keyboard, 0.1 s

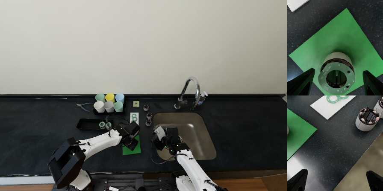R 97 765 293, -51 72 48, 69 1 73, 74. L -71 800 271, 12 98 17, 83 0 -56, 66. Camera 849, 2 75 66, 100 -2 0

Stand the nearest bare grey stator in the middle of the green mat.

L> f3
